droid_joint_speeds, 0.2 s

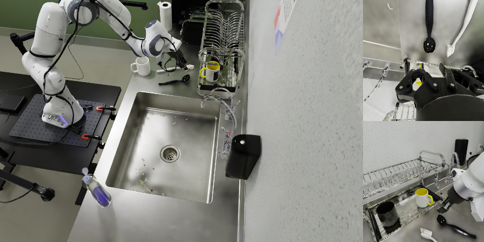R joints 54 36 -20 -112 -30 174 53, 594 413 137, 52 10 -85, -24 97 -3, 55. Camera 751 -725 1194, -9 56 -82, 99 16 0

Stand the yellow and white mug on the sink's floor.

[0.93, 0.61, -1.13, 0.14, 0.11, 0.57, 0.68, 0.38]
